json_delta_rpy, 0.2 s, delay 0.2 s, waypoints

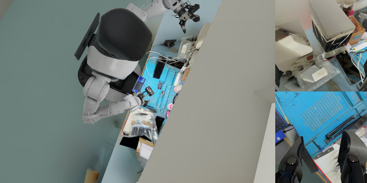R 278 -136 149, 30 38 -87, 86 -50 8, 51. L 352 450 334, 90 -36 -26, -36 -93 1, 121. Camera 267 -257 1350, -6 12 -99, 90 44 0

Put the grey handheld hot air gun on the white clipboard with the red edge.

{"right": {"position": {"x": -48.0, "y": 27.3, "z": -6.8}, "rotation": {"roll": -5.5, "pitch": 5.4, "yaw": 14.7}, "grip": 0.41}}
